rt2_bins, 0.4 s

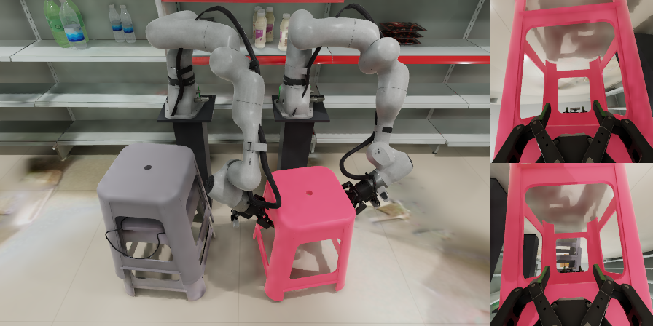R -410 -427 376, -13 75 -65, -98 -18 -1, 86. L -460 -149 368, 10 -74 -67, 99 14 0, 86. Camera -1276 -33 1349, 77 0 -64, 0 -100 0

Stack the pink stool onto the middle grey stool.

0 128 129 134 128 128 128 0 128 126 134 126 128 129 0
